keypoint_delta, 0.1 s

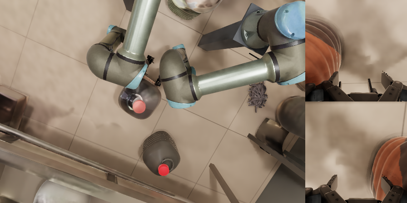R 110 1408 -125, -22 98 1, -47 -10 -87, 87. L 42 1351 -69, 36 90 -25, 51 3 86, 87. Camera 1531, 4 97 -22, 100 -5 0

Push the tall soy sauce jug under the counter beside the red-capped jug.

R497497497501501502497498494 L497497494502501501497499494
